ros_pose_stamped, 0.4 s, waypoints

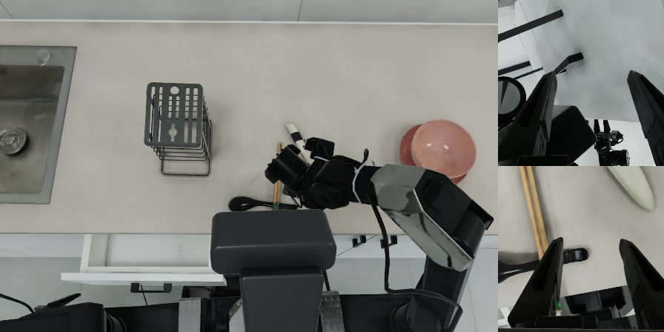R 272 -111 85, 34 -5 -94, -30 -95 -5, 41. L 35 428 -90, 51 -62 -60, 86 35 38, 56. Camera 28 32 939, 33 -2 -94, -3 -100 1
right_pose: {position: {x: 0.2716, y: -0.1107, z: 0.0849}, orientation: {x: -0.972, y: 0.154, z: -0.176, w: 0.000}}
right_gripper: {position: 0.0410}
left_pose: {position: {x: 0.0354, y: 0.4283, z: -0.0895}, orientation: {x: 0.565, y: 0.692, z: -0.085, w: 0.441}}
left_gripper: {position: 0.0556}

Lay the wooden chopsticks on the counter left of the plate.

right_pose: {position: {x: 0.2731, y: -0.0464, z: 0.0690}, orientation: {x: -0.982, y: 0.070, z: -0.175, w: -0.010}}
right_gripper: {position: 0.0423}
left_pose: {position: {x: 0.0359, y: 0.4281, z: -0.0953}, orientation: {x: 0.562, y: 0.693, z: -0.083, w: 0.444}}
